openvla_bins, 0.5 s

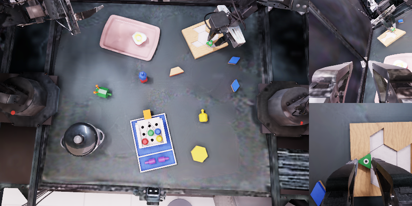R 219 -232 714, -46 33 83, -40 -91 14, 21. L -170 -310 562, 91 -32 27, 16 87 47, 29. Camera 708, 0 -15 -99

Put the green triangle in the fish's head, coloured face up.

127 129 135 128 128 128 40 128 128 128 128 128 128 109
